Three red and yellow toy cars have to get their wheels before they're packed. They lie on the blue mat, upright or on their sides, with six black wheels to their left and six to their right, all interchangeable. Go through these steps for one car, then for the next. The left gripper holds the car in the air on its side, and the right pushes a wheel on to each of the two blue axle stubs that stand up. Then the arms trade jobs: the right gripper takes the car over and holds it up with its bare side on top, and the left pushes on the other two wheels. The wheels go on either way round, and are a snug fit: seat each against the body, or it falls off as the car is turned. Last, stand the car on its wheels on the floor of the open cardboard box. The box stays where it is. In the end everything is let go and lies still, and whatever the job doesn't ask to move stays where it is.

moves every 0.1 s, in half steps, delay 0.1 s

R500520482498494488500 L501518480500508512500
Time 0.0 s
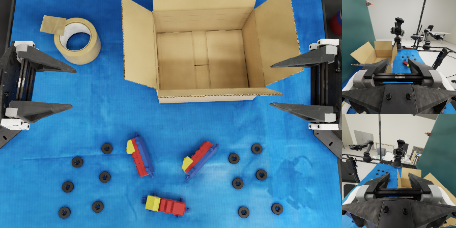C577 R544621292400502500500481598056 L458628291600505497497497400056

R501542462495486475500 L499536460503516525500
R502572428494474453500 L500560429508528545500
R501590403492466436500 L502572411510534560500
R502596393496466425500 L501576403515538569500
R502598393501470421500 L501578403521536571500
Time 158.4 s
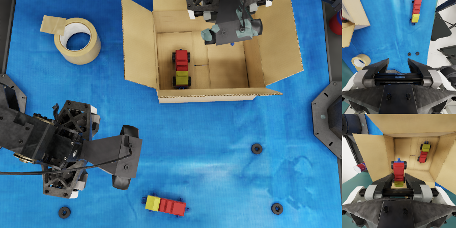C577 R533651334526597499404526493031 L463647264508600500470503405055

R525644495 L538548473514588488500
R521622495 L538548475518588488500
R518604498 L538548475518588488500
R518586500 L536548475520588489500
R518576500 L536548475520588489500
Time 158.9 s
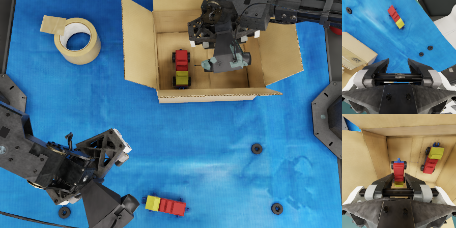C577 R536677333524597500403524492031 L473655257522598502413520455055

R518564500 L536550473522588489500
R518556500 L536550473524588489500
R516536500 L536548475526586489500
R514520502 L536548475526586489500
R512510502 L536548475526586489500
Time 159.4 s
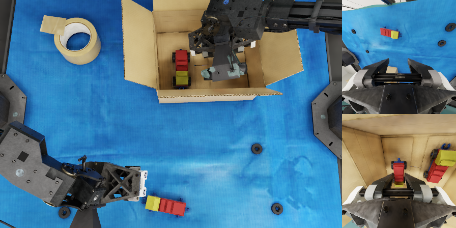C577 R537685333524597500403524493031 L480663251532595502407531519055

R512508500 L534548474528586490500
R512508502 L534548472530584490500
R512508502 L534548472530584488500
R510506501 L534548472532584488500
R506502499 L534548474532584486500
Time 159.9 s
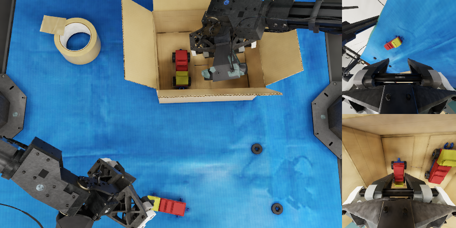C577 R538686333525597499403525494031 L489671245542591498445527579055

R504502499 L536548475534582486500
L534548474534582486500
L530542476530572488500
L527534477526562487500
L522526485519544491500
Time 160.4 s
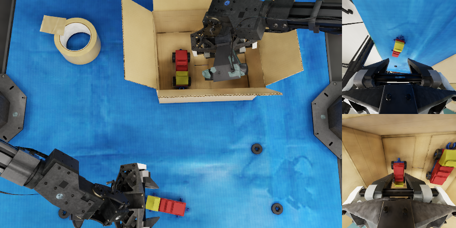C577 R538686333525597499403525494031 L496680239549587492507505600055

L518518488513532492500
L513512494507516495500
L506508497504508499500
L504504501
L504504501
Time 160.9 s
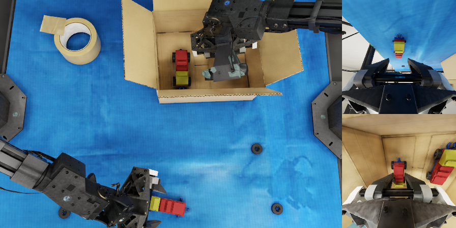C577 R538686333525597499403525494031 L497681238551586491518500598055

L502504502
L502504500
hold
hold
hold
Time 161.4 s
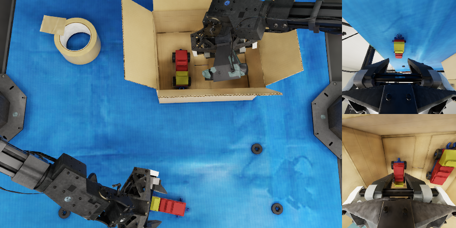C577 R538686333525597499403525494031 L498682238551586491518499598055

hold
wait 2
R498498500500500502519
R498498500500500502519
R498498500500500502513
hold
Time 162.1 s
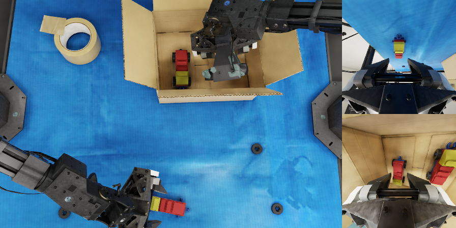C577 R538686333525597499403525494048 L498682238551586491518499598055

hold
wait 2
R500472500 L500512500
R500446502 L500526500498502500500
R494410503 L500534502
R486384502500498500500 L497538506
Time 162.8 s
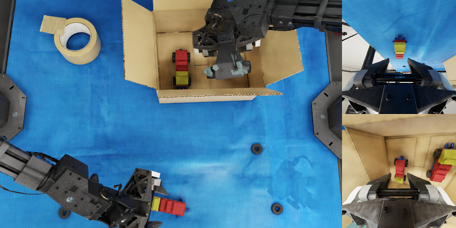C577 R539679332526597499403526495048 L498684237551585489520500598055

R479356503 L495540509500500502500
R478340501 L492540511
R476334485502502502500 L492536511
R477334473502506502500 L492534511
R484362423505518507500 L493524509
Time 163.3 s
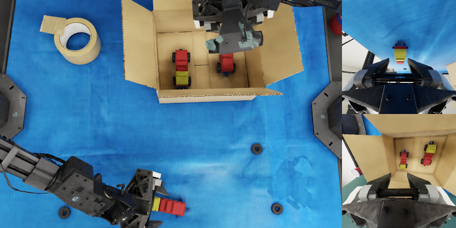C577 R536646332526596498404526497048 L498690237552585488521501598055

R490392380509528511500 L495516509
R497438346508534515500 L495510509
R501474333506536517500 L495508509
R509502330502538516500 L493510509
R511516330498538516500 L495508509
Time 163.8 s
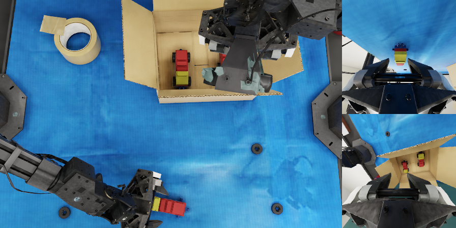C577 R536633299515599498406515532048 L498691237551585489521501598055

R519530333496538514500 L495508507
R524542336494538511500 L497504504
R544576373496532512495 L498504502
R563606408501524510495
R570630457505510509500
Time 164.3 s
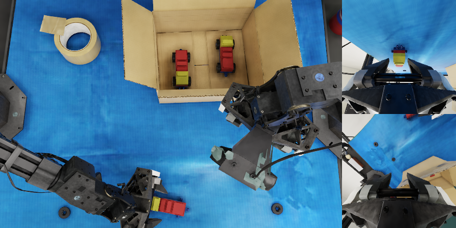C577 R544645272506600494417508556044 L498692238551585489520501598055

R574642492509500507500
R562652506509494505500
R551658509507494505500
R530650502506496501500
R514640498
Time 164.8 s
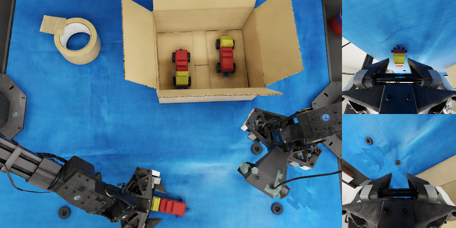C577 R557676273500600499417501555044 L498692238551585489520501598055

R506612497
R505588497
R503564494
R503554494
R505536495
